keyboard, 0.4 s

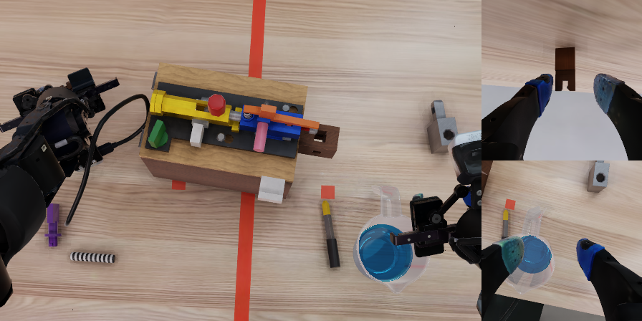R 229 642 115, -5 88 47, 99 -3 16, 48. L -265 788 306, -27 76 59, -91 0 -41, 38. Camera 819, 0 97 24, 100 0 0

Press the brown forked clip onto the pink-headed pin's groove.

L> d2 w1 x38
